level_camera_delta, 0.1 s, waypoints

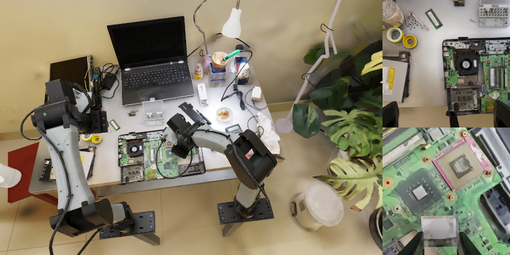R -74 911 434, -31 93 20, 44 -4 90, 28. L -340 658 404, -5 89 45, 99 0 11, 79. Camera 972, -2 86 51, 100 2 0

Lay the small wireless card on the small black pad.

R450480450505442509493 L500500500499499500499
